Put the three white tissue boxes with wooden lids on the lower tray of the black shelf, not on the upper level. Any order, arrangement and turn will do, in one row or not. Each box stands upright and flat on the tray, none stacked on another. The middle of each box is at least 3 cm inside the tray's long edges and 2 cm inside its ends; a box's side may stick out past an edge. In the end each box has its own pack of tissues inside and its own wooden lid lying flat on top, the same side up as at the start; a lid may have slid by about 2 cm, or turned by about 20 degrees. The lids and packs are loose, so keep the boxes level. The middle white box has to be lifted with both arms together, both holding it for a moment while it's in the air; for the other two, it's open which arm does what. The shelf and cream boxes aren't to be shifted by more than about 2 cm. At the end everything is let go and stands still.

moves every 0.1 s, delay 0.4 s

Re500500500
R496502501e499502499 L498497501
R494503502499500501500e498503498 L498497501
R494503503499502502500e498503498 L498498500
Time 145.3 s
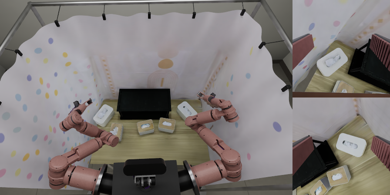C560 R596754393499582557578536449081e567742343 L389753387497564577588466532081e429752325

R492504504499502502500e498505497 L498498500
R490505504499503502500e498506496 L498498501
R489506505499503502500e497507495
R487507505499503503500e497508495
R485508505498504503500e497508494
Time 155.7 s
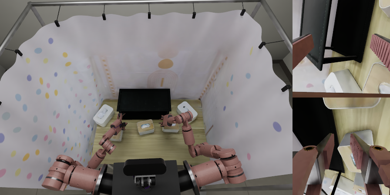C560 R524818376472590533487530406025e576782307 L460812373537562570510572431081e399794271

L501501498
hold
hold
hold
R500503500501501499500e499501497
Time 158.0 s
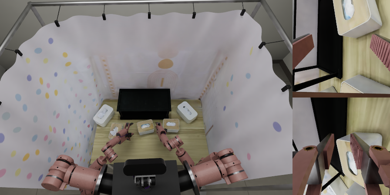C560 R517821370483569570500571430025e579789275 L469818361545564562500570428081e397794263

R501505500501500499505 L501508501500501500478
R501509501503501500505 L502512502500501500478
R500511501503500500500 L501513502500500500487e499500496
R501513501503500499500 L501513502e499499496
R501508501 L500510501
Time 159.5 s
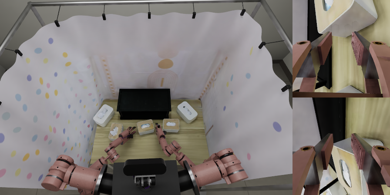C560 R516831371484560578499579439028e585790272 L471836364546563562499571429031e394794261

R496510501 L504508500
R493504501 L507504500
R489500501 L511501500
R494500499 L509499504502499501500
R501500498 L505499508505497503500
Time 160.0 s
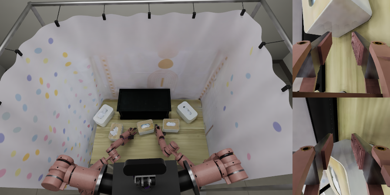C560 R516838371484560578499579439028e584790272 L472842364546564562498570429031e395794261

R503500498 L507499509505496504500
R504500498 L507500509505496504500
R503500499 L505499506504497502500
R502500498 L504500505503497502500e503500506
R502500498 L505500507504497502500e502501510
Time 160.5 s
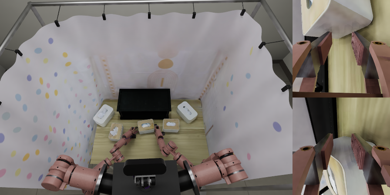C560 R515838372485560578499579439029e583789273 L475842368540562567498574433031e401793260

L505498506504499502500
R498500500 L504500502
R495500500 L505500500e495503511
R497497500 L504497499e490504514
R499495499 L503494500
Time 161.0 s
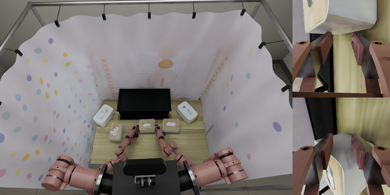C560 R516838371485560578499579439029e584790272 L477842371533559574498579438031e406792260

R498491499 L502490500
R498487500 L502486500
R498486500 L502485500e495502510
R498487500 L502486500e493502511
R498492500 L503491500
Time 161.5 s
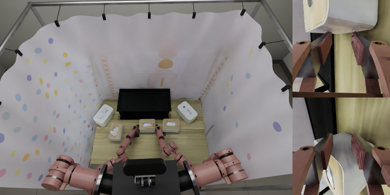C560 R517837371486561578499579438029e583789272 L478841371532559574499578438031e405793264

R498497500 L502497500
L502499500
L502499499
L502499499
L502499500
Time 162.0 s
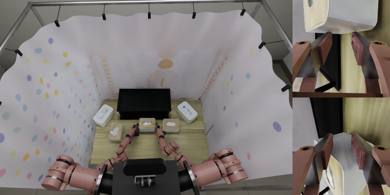C560 R516832371486561578498579438029e583789272 L477836372532559574499578438031e403793266

L502499500
L502499499
R500500505 L503499505
R502500511 L503499512
R502499513 L503498514
R501499508 L502498507
R501499508 L503499508e497500515
R501500511 L504500512e497500520
R501500513 L504498514
R501500514 L504499514
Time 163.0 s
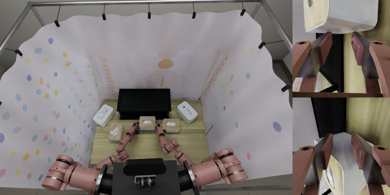C560 R517832375486561578498579438029e583790276 L478836376533559574499578438031e404793271

R501499514 L504499514
R502500513 L504499513
R502500513 L504499513
R501500513 L503499514e500497518
R501500514 L503499514e499497519
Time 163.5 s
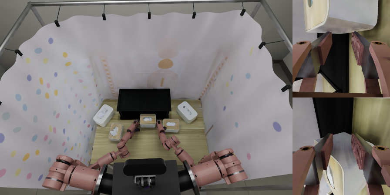C560 R518832382486561578498579438029e583790280 L479836383532559574499578438031e403793278

R501500511 L503499511
R502500511 L504499511
R502500512 L504500512
R501500513 L504499513
R501500513 L503500514
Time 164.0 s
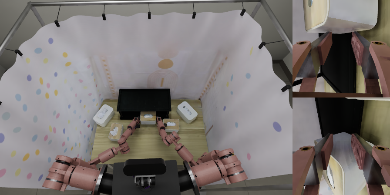C560 R519833389486561578498579438029e583789286 L480837390533559574498578438031e404791285

R502501513 L503500514
R502501514 L503500513
R501501514 L504501513
R500501509 L503500509e500496513
R500502508 L502501508e498496513
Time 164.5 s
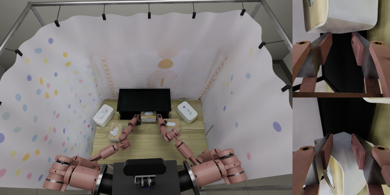C560 R520833396486561578499579438029e583789291 L481837397533559574498578438031e405789291

R500505510 L502504511
R500505506 L502505507
R500504501 L501504501
R499502500
hold
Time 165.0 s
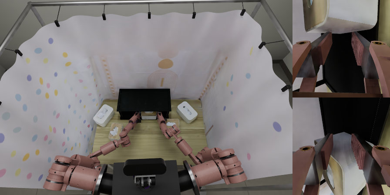C560 R520835402486561578499579438029e582788295 L481839402533559574498578438031e406788296

R503500500 L498500500
R506500500 L495499501
R508500499 L493500500
R508500498 L492500499
R505497493 L494496494
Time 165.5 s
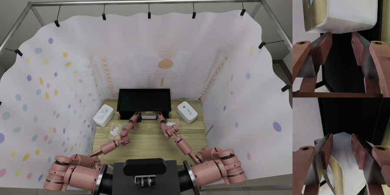C560 R520836402485561578499579438029e583788295 L481840403533559574498579438031e405787297

R502493489 L497492489
R500485478 L498485477
R499478467 L497479468
R498476464 L497478464
R498476465 L498475465
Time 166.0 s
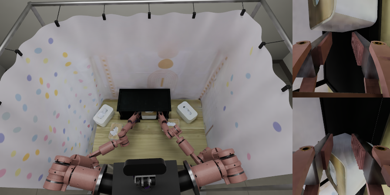C560 R522833400484560578498579439029e586789292 L480837400534558574499579439031e403789294

R498476471 L498476470
R499475476 L498476475
R500481484 L499481484
R500487491 L500486491e508501488
R500493496 L500494496e508500491
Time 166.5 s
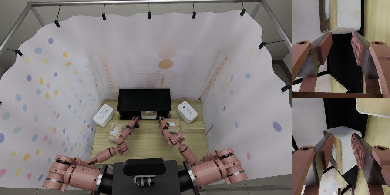C560 R523821382485560578498579439029e587790283 L479824383534558574498579438031e401792284

hold
hold
hold
R508500503500501498500e499500501
R528500511498505493500e494499506
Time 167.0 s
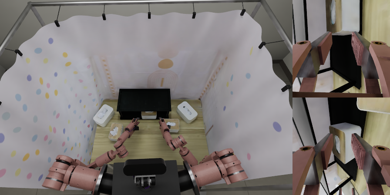C560 R523814378484560579498579439029e585790280 L479818378535558574498579439031e402793279

R552499516494510488500e488497513
R568498513490513486500e484496518
R575498505486514486500e482494520
R571499492483513488500e481493521
R561500481482512492500e483492520
R544501476483510496500e485492518
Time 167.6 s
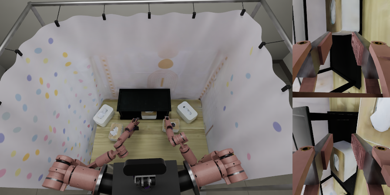C560 R544815383505568573504573432029e581789283 L479818378535558574498579439031e402793279

R529500477486507499500e488493515
R514500485492504500500e493496509
R505500495497502500500e497498504
hold
hold
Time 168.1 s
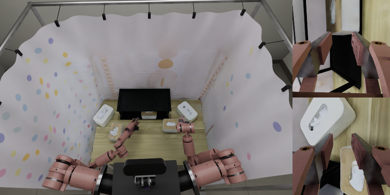C560 R574816374529584545499547412029e573786292 L479818378535558574498579439031e402793279

hold
hold
R500506500500500501513
R499512500500500501513
R500512499500500500509
R500513499500500500514
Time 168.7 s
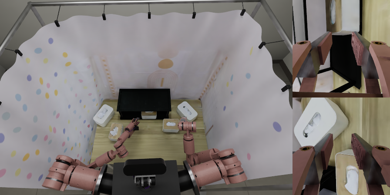C560 R575815373530585542497545411029e572785293 L479818378535558574498579439031e402793279

R500514499500500500513
R500514499500500500509
R500514499
R501509499
R501509499
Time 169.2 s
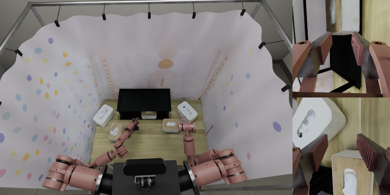C560 R575822373530586542496545411051e573786290 L479818378535558574498579439031e402793279

R500512500
R500513500
R500512499
R500512499
R500513500
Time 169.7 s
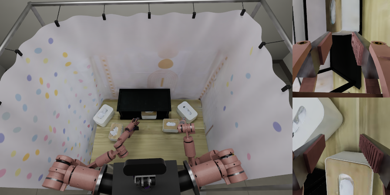C560 R575828373530586543496546411052e575788287 L479818378535558574498579439031e402793279

R499514500
R500508499
R497507499
R493510501
R495507500
